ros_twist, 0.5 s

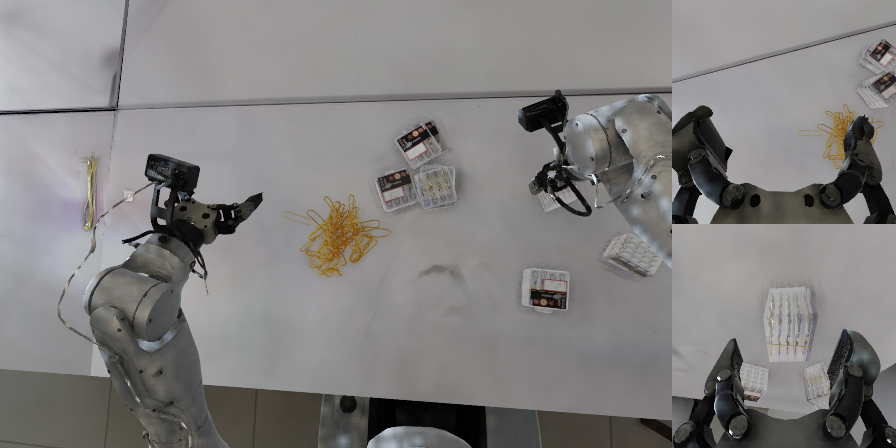R 498 -220 73, 1 0 -100, 36 -93 0, 93. L 460 342 225, 79 -22 -57, -27 -96 0, 120. Camera 302 27 916, 13 18 -98, 3 -98 -18

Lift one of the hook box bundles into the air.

right_twist: {linear: {x: -0.002, y: -0.002, z: -0.045}, angular: {x: 0.00, y: 0.00, z: 0.00}}
right_gripper: {position: 0.092}
left_twist: {linear: {x: 0.000, y: 0.000, z: 0.000}, angular: {x: 0.00, y: 0.00, z: 0.00}}
left_gripper: {position: 0.120}
